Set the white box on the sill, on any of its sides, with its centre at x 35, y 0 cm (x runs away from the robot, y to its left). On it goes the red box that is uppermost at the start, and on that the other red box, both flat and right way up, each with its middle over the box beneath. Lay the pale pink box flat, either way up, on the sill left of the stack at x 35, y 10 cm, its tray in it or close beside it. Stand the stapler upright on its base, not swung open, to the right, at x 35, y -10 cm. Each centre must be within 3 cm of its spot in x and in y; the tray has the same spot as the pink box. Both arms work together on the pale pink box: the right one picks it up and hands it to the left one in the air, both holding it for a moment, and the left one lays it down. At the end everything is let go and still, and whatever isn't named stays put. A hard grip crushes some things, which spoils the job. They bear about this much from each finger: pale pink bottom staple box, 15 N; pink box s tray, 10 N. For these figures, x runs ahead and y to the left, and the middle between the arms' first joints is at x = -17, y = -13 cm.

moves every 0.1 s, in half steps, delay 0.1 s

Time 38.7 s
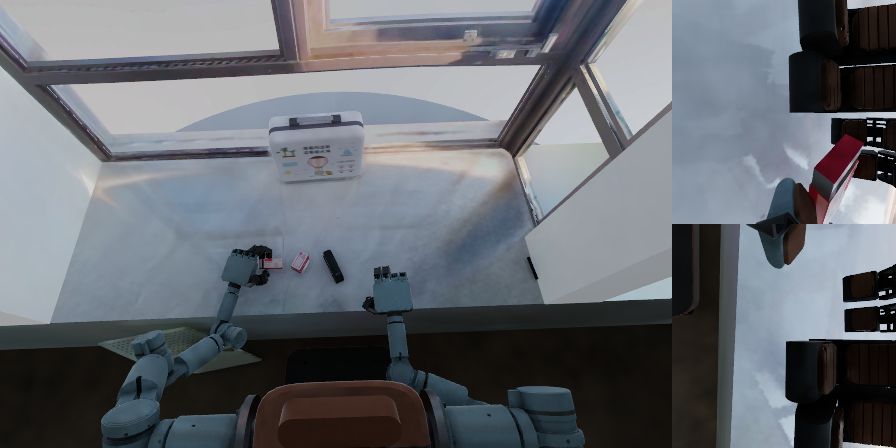C564 R532777327508599507464509407050e593760238 L431802358536592514490489599033e380747263

L504526501498500516500
L502512501494498523500
L500502500494498515500
L500502500497500512500
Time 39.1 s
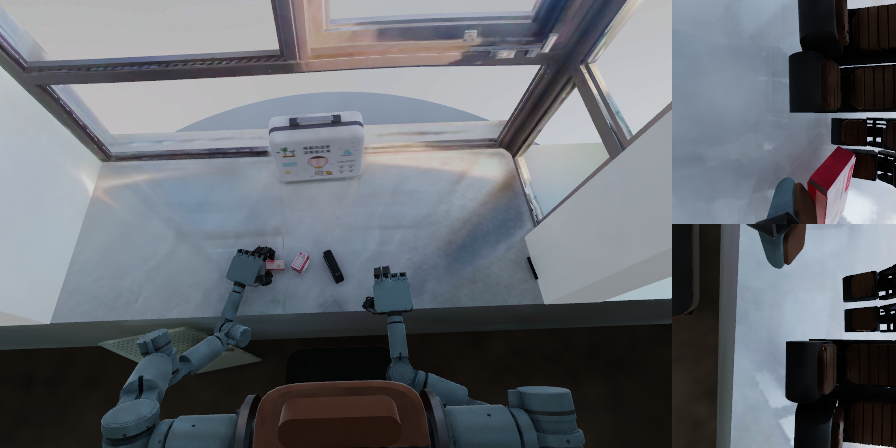C564 R532777327508599507464509407050e593760238 L432807359523596512491490599033e382747263

L502500499498500508500
hold
hold
hold
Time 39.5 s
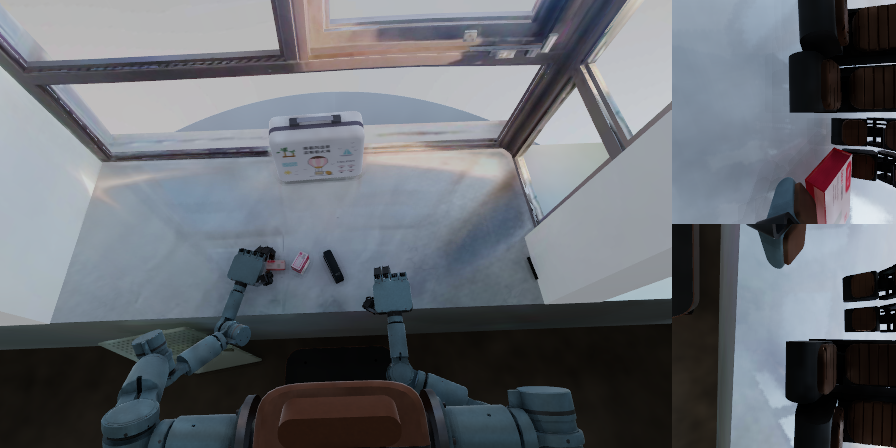C564 R532777327508599507464509407050e593760238 L432807359520597511491491599033e380747263

hold
L501496498500500500526
L499492496500500500526
L499492496500500500511
